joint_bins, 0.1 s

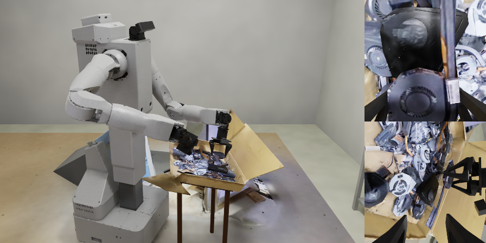R joints -62 -73 87 104 17 39 26, 501 -231 220, 9 72 -69, 35 62 70, 44. L joints 28 7 -32 -78 -57 54 95, 590 -26 109, -7 -31 -95, -91 -36 18, 74. Camera 961 -1655 914, -32 88 -34, 94 34 0

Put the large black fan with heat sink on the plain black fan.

128 128 128 128 128 128 128 124 129 125 128 132 128 128 126 94
